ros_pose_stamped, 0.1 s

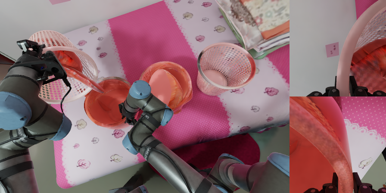R 449 94 252, -13 44 -89, -90 -42 -8, 25. L 690 265 623, 91 11 -40, -41 8 -91, 17. Camera 286 -77 988, 34 5 -94, -21 -97 -12
right_pose: {position: {x: 0.4490, y: 0.0944, z: 0.2518}, orientation: {x: -0.824, y: 0.516, z: 0.175, w: 0.157}}
right_gripper: {position: 0.0249}
left_pose: {position: {x: 0.6899, y: 0.2652, z: 0.6232}, orientation: {x: -0.587, y: 0.596, z: -0.337, w: 0.432}}
left_gripper: {position: 0.0165}

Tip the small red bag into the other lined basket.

right_pose: {position: {x: 0.4490, y: 0.0943, z: 0.2517}, orientation: {x: -0.824, y: 0.516, z: 0.175, w: 0.157}}
right_gripper: {position: 0.0254}
left_pose: {position: {x: 0.6902, y: 0.2511, z: 0.6167}, orientation: {x: -0.574, y: 0.572, z: -0.399, w: 0.429}}
left_gripper: {position: 0.0004}
